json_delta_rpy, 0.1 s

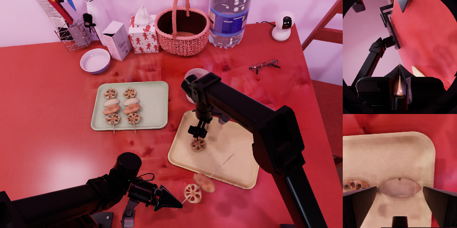R 376 -26 18, -1 0 -100, 94 -35 -1, 75. L 87 42 97, -25 -92 -31, 37 20 -91, 1. Camera 2 -4 778, 48 11 -87, 7 -99 -9

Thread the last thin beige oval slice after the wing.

{"right": {"position": {"x": -0.4, "y": 0.0, "z": -0.3}, "grip": 0.84}, "left": {"grip": 0.00}}
